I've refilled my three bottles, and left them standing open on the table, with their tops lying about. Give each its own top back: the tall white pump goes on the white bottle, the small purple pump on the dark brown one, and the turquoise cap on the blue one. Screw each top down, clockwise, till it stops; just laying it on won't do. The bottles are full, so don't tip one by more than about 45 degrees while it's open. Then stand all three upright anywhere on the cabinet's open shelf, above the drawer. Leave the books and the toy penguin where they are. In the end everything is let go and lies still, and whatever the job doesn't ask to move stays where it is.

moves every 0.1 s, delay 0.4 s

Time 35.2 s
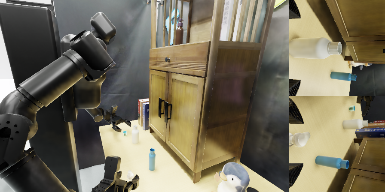C516 R480639383528542586595498469072e418548331 L468642501577525441439500421104e385566502

R495514499
R498511499501502500500
R499509499
R498507499501502500500e515509504
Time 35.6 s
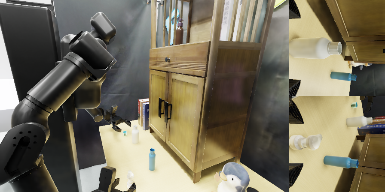C516 R477646381532539586594499465072e424554335 L468642501577525441439500421104e385566502

R499506499
R497506499501500501500
R498506500
R499506500501501500500
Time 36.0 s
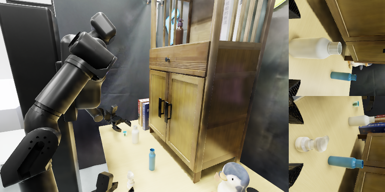C516 R477649380535538586593499462072e429559338 L468642501577525441439500421104e385566502

R500503501
R501502501
hold
hold
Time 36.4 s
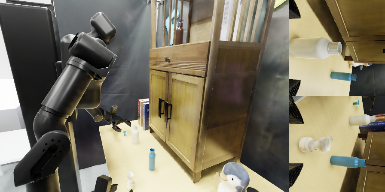C516 R475651379535538586593500462072e434562341 L468642501577525441439500421104e385566502

hold
hold
hold
hold
